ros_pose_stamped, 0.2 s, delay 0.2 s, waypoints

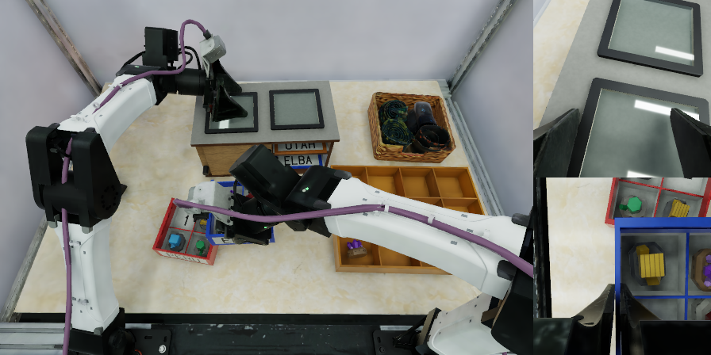R 191 68 135, -4 68 -73, 100 2 -3, 4. L 521 72 177, 18 -95 -27, -97 -21 11, 86. Camera -5 -5 709, 50 2 -87, 0 -100 -2
right_pose: {position: {x: 0.1911, y: 0.0682, z: 0.1352}, orientation: {x: -0.655, y: -0.661, z: -0.245, w: 0.272}}
right_gripper: {position: 0.0040}
left_pose: {position: {x: 0.5214, y: 0.0723, z: 0.1768}, orientation: {x: 0.642, y: -0.475, z: 0.441, w: 0.410}}
left_gripper: {position: 0.0863}

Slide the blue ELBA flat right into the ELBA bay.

right_pose: {position: {x: 0.1997, y: 0.0888, z: 0.1672}, orientation: {x: -0.640, y: -0.661, z: -0.276, w: 0.280}}
right_gripper: {position: 0.0000}
left_pose: {position: {x: 0.4932, y: 0.0756, z: 0.1719}, orientation: {x: 0.667, y: -0.459, z: 0.419, w: 0.411}}
left_gripper: {position: 0.0870}
